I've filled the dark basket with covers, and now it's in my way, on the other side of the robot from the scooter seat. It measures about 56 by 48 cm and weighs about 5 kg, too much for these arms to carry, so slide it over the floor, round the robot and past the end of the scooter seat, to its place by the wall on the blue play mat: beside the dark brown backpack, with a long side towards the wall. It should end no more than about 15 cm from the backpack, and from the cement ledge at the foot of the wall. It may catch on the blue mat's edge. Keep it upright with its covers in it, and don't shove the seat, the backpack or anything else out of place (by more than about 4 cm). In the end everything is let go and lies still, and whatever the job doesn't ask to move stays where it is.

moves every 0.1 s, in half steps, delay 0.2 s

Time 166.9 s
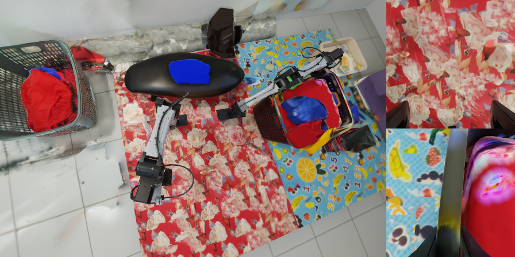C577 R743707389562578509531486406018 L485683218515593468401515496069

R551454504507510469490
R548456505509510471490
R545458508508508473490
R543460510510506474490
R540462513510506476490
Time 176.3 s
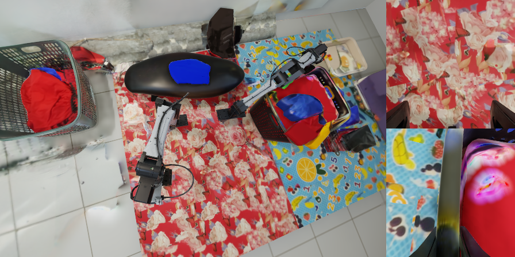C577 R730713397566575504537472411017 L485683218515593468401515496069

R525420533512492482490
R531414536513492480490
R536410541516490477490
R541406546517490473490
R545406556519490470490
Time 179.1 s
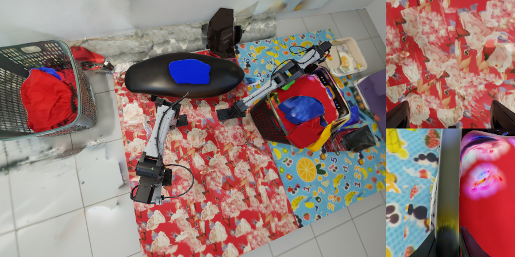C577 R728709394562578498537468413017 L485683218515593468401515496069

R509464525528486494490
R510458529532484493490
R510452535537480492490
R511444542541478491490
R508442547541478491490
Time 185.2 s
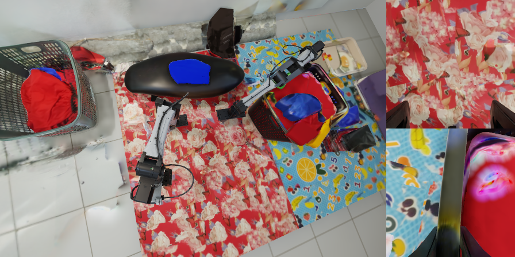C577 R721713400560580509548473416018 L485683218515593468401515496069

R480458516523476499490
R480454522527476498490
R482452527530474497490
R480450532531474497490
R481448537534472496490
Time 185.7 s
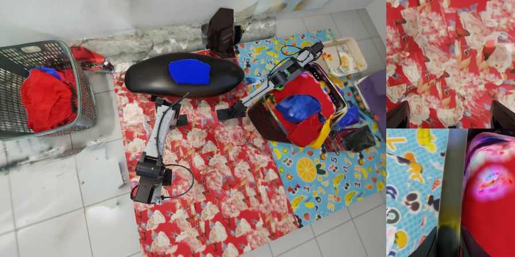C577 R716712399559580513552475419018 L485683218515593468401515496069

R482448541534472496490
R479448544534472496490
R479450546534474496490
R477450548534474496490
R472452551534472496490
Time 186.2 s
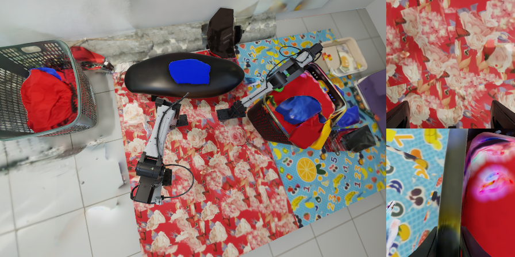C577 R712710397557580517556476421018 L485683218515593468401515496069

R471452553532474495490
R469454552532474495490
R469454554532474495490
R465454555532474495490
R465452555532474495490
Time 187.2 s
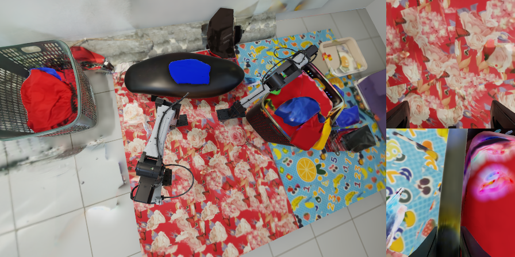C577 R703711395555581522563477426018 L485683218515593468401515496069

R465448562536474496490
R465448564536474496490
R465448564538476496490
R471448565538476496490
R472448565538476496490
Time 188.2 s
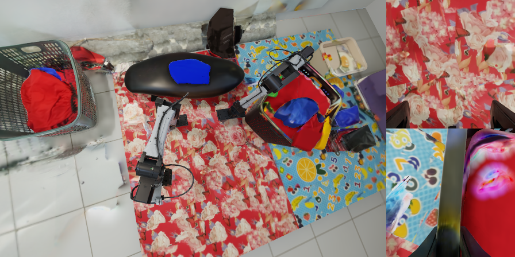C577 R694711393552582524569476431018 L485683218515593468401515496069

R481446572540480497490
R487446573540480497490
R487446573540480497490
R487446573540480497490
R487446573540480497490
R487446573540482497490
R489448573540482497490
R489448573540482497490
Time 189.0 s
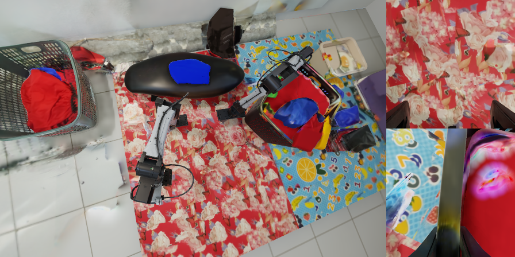C577 R693711393552582525570476432018 L485683218515593468401515496069

R489448573540482497490
R489448573540482497490
R491448574540482497490
R491448574540482497490
R500500500500500500490
hold
R509498504
R521496509
R532496512
R532496512506498499490
R535490518513496499490
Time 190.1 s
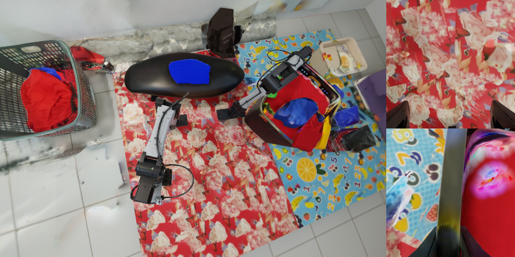C577 R692711392552582524570475433018 L485683218515593468401515496069

R537486525519494498490
R542482532525492498490
R545478537530490497490
R549474544536488496490
R549470553540486495490
R552468557541486493490
R555466562541488491490
R558464567539488491490
R561462572540490489490
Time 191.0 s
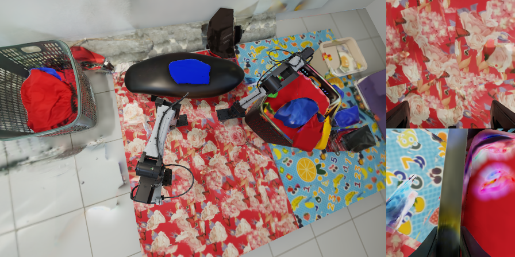C577 R693710393550582528571479433018 L485683218515593468401515496069

R566460577540490489490
R571458582540492489490
R576456589540492487490
R577456594540492487490
R574454597538492486490
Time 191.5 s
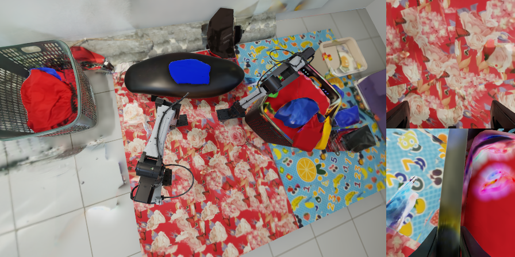C577 R694710393550582529571481432018 L485683218515593468401515496069

R571452601539490484490
R568452604539490484490
R566450606539488482490
R562450611539488482490
R562448615539486482490
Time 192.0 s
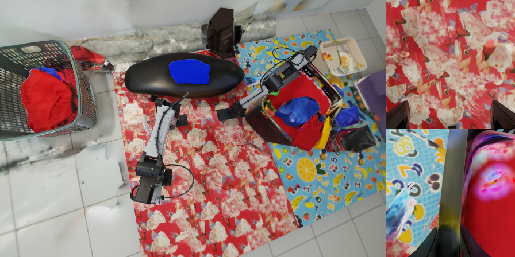C577 R698710395551582527568481429018 L485683218515593468401515496069

R559446618539486482490
R556446622539486480490
R551444625539484480490
R548442628539482480490
R545440632539482480490
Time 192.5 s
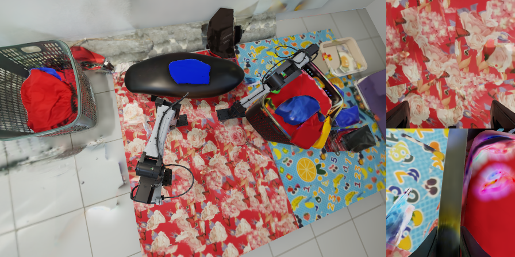C577 R702710398552582525564481426018 L485683218515593468401515496069

R540438626539480480490
R538438628539478480490
R535436631539478480490
R534434629539476480490
R530434634539476480490
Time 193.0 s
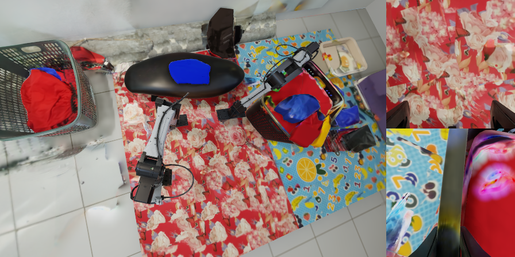C577 R705710400554582522562480424018 L485683218515593468401515496069

R525434629541476481490
R524434627541474481490
R525434631541474481490
R525434629541474481490
R526434627541474481490
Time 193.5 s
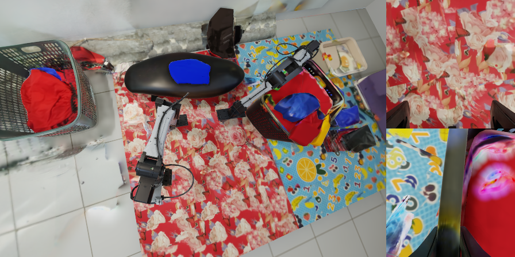C577 R706710402554582521561480423018 L485683218515593468401515496069

R525434633542476479490
R523432631542474479490
R523432629542474479490
R523430633542474479490
R525430631542476479490
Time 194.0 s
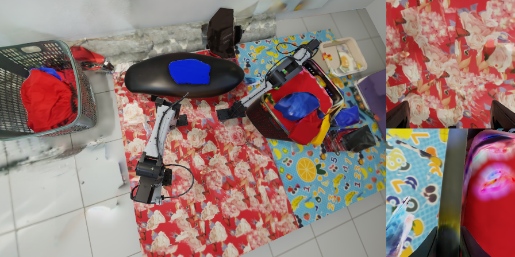C577 R706711404554582520560479423018 L485683218515593468401515496069

R525432629541476481490
R524432625542474479490
R523432631542476479490
R523432629542476479490
R524432627542476479490
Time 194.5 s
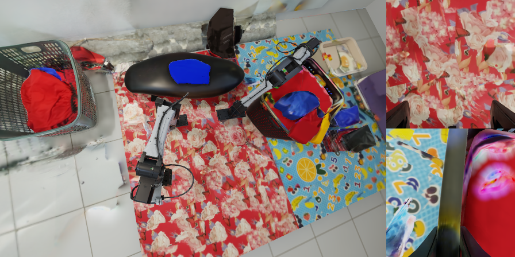C577 R707711405554582520560479423018 L485683218515593468401515496069

R523430633542476479490
R523430631542476479490
R524430627542476479490
R523430633542476479490
R523430629542476479490
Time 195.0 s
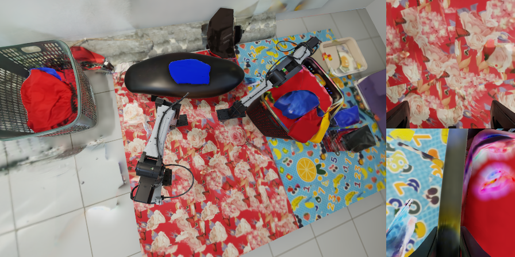C577 R707711407554582519560479423018 L485683218515593468401515496069

R524430625542476479490
R521430630542476479490
R522430626542476479490
R522430626542476479490
R521432630542476479490
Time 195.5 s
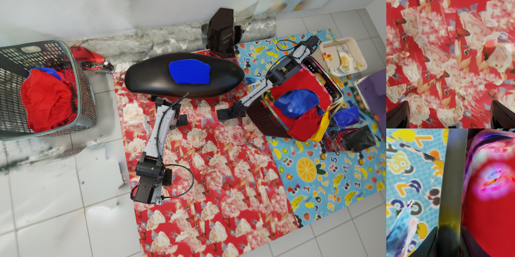C577 R707711409554582519560479423018 L485683218515593468401515496069

R522430628542476479490
R522430626542476479490
R519430632542476479490
R519430630542476479490
R520430626542476479490
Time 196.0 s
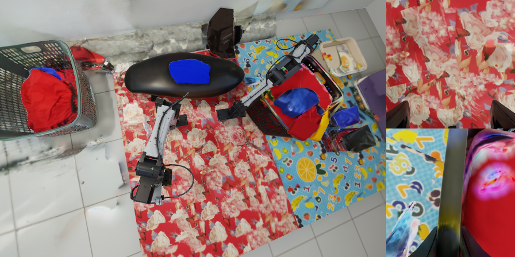C577 R707711411554582519560479423018 L485683218515593468401515496069

R517432629542476479490
R520430628542476479490
R521430632542478479490
R519430630542478479490
R516432633542476479490
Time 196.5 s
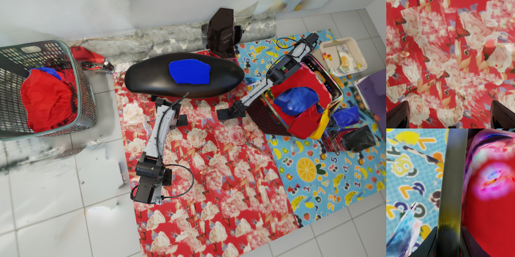C577 R707711413554582519560479423018 L485683218515593468401515496069

R515432629542476479490
R514430633542476479490
R516430627542478479490
R515430631542478479490
R514430626542478479490
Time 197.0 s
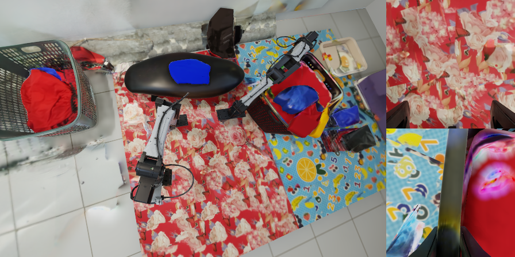C577 R707711416554582519560479423018 L485683218515593468401515496069

R513430630542478479490
R512430632542478479490
R513430628542478479490
R511430630542478479490
R508430631542478479490
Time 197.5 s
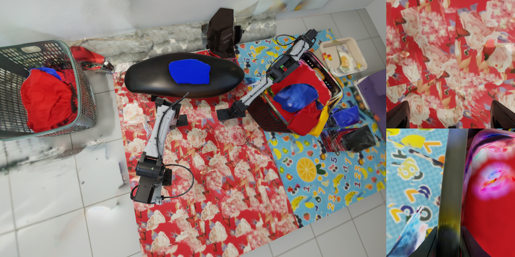C577 R706711418553582519560479423018 L485683218515593468401515496069

R512430626542478479490
R507430629542478479490
R507430631542478479490
R504430632542478479490
R506430627542478479490
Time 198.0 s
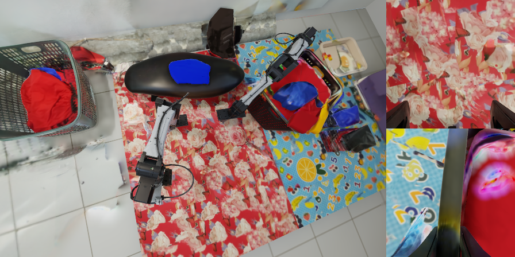C577 R705711422553582520561479424018 L485683218515593468401515496069

R504430626542478479490
R503428628541478481490
R503428628541480481490
R499430629541478481490
R493430628542478479490
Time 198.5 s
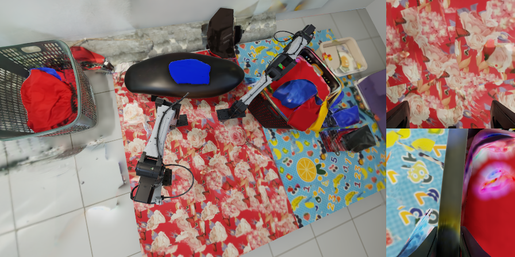C577 R704711427553582521562479425018 L485683218515593468401515496069

R491430627541478481490
R493430628541478481490
R499430619541480481490
R498432616541480481490
R498432613541480481490
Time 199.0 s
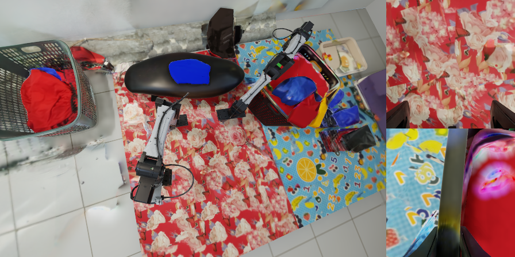C577 R701711431552583522564479426018 L485683218515593468401515496069

R501432611541482481490
R500432613542482479490
R498432615544480479490
R494432616544480479490
R496432614544480479490
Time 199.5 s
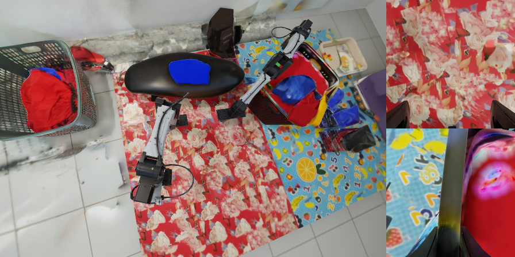C577 R700711434551583523565479427018 L485683218515593468401515496069

R501432611544482479490
R504432608544482479490
R509432605544484479490
R509432603543484481490
R511432603543484481490
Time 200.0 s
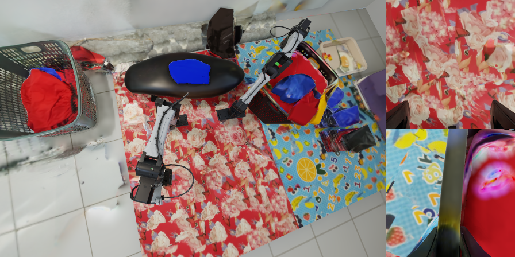C577 R698711435551583523567479428018 L485683218515593468401515496069

R511430603544484479490
R509432603544484479490
R509432603544484479490
R509432603543484481490
R509432603543484481490
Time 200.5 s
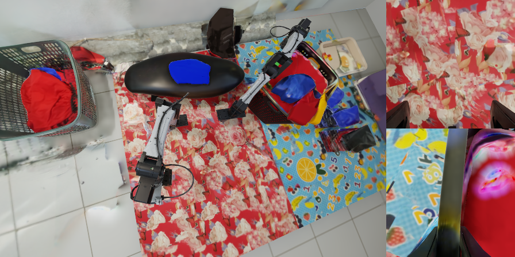C577 R698711435551583523567479428018 L485683218515593468401515496069

R509432603544484479490
R509432603544484479490
R509432601543484481490
R500500500500500500490
hold
R507500497
R514498491
R522498485
R520500484
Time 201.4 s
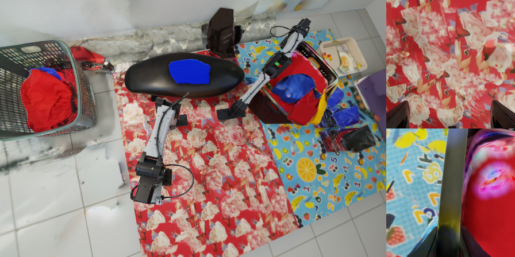C577 R698711435551583523567479428018 L485683218515593468401515496069

R520498484
R522496485
R523496483
R522496485
R522492493504498499490
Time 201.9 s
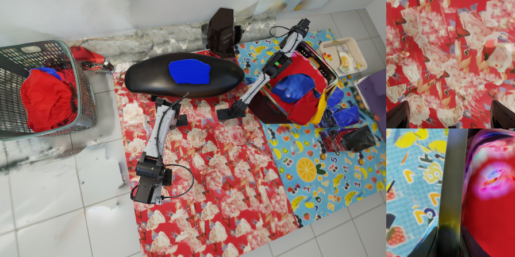C577 R697711436551583523567479429018 L485683218515593468401515496069

R520488501509494496490
R514484511512492494490
R514480520514490493490
R516474526516488491490
R517470533519488490490
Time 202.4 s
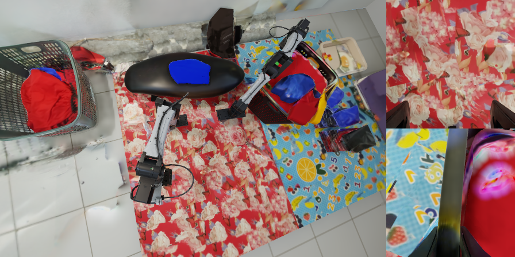C577 R697711436551583525567480429018 L485683218515593468401515496069

R518466539521486488490
R518462545526484487490
R514458553528482486490
R515454559530480484490
R512450564531480483490
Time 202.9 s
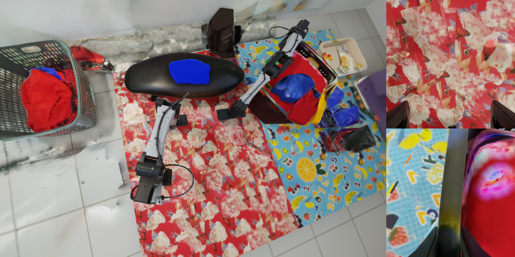C577 R696712436550582526568481429018 L485683218515593468401515496069

R510446570533478481490
R508444574531478481490
R507440576531478483490
R505438577529480482490
R502436581529478482490
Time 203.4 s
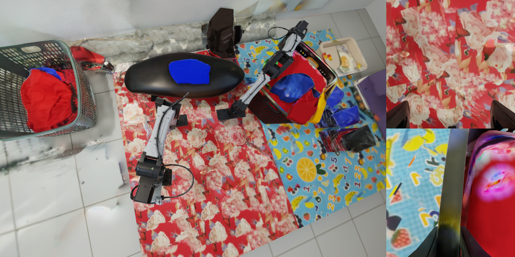C577 R696713437550581529569483429018 L485683218515593468401515496069

R499436584529478482490
R497436585529478482490
R494436589529478482490
R491436592529478482490
R486436595529478482490
R483436599529476482490
R476436601529476482490
R472436604531476483490
R467434607531476483490
R462434610531474483490
R457434613533474483490
R452434616533474483490
R448434617534472485490
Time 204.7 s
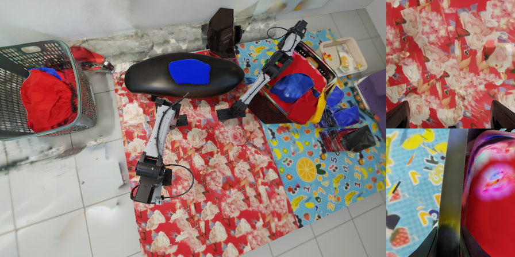C577 R695713437551582527568481430018 L485683218515593468401515496069

R446434619536472486490
R451432616536472486490
R449432615538474486490
R449432615538474486490
R449432613538474486490
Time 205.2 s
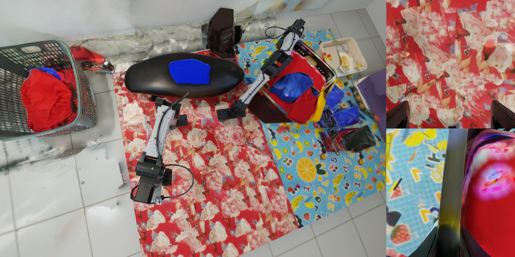C577 R692713438551582526569479431018 L485683218515593468401515496069

R447432613540474487490
R443432614540474487490
R443432614540474487490
R445432614540474487490
R447432613540476489490
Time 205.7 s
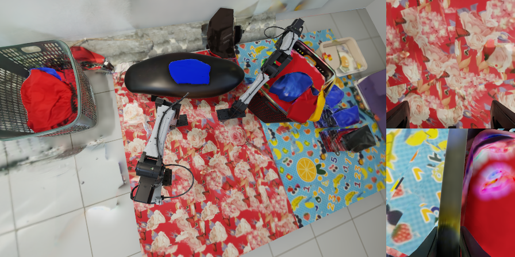C577 R691713439551582526570478432018 L485683218515593468401515496069

R449432613540476489490
R449432613540476489490
R449432613540476489490
R449430613540476489490
R449432613540476489490
R449432613540476489490
R449432613540476489490
R449432613540476489490
R449432613540476489490
R449432613540476489490
R449432613540476489490
R449432613540476489490
R500500500500500500490
hold
R494498507
R494498509
R486496509504496501490
R477492509506492501490
R472490508508490502490
R469486509510490502490
R471484512510490502490
R472482514512490501490
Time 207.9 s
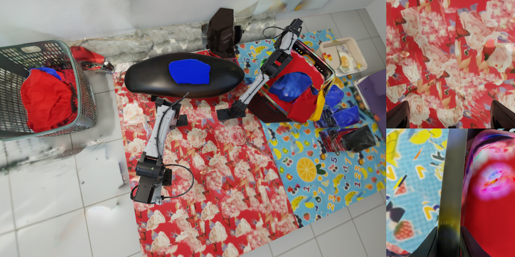C577 R688713438550582528572478434018 L485683218515593468401515496069

R472482516514488501490
R469478517516488502490
R473476520518488502490
R474474523520488503490
R473472527520488501490
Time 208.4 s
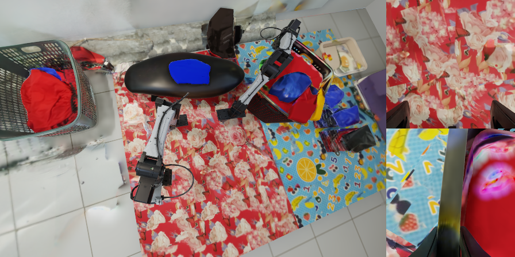C577 R683712437548582531575480437018 L485683218515593468401515496069

R470470530522488501490
R470466532523490499490
R469464536523490499490
R470460540525490498490
R471456547528490496490
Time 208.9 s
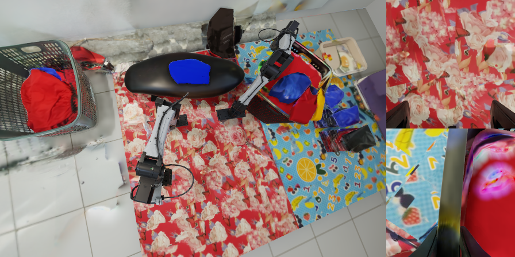C577 R679712435546582533578480440018 L485683218515593468401515496069

R470452550530488497490
R470448557530488495490
R475444564532490495490
R475440572534490494490
R478438579536490494490
